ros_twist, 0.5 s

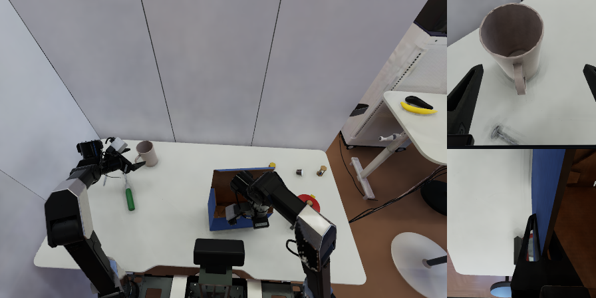R 227 -124 134, 7 -6 -100, 98 17 6, 2. L 456 372 135, 73 -44 -52, -56 -83 -9, 96. Camera -45 -3 853, 62 1 -78, 5 -100 3

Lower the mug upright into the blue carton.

right_twist: {linear: {x: -0.001, y: 0.000, z: 0.000}, angular: {x: 0.00, y: 0.00, z: 0.00}}
right_gripper: {position: 0.000}
left_twist: {linear: {x: 0.021, y: 0.020, z: 0.003}, angular: {x: -0.08, y: 0.16, z: 0.13}}
left_gripper: {position: 0.097}
